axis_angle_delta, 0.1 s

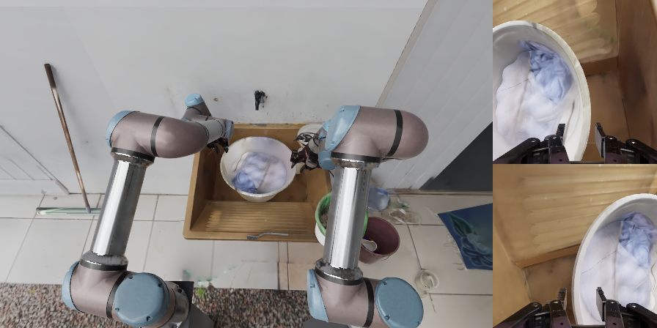R 629 -168 699, 0 33 -94, 27 91 32, 42. L 731 192 688, -19 -34 -92, 13 92 -37, 42. Camera -104 45 1856, 54 2 -84, 2 -100 -1

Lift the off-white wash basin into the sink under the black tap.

right position: -1.8 -0.5 6.4; rotation: -0.96 -0.24 -0.18 0.1; gripper: 4.2
left position: -1.5 0.5 6.3; rotation: -0.27 -0.23 -0.94 0.1; gripper: 4.2
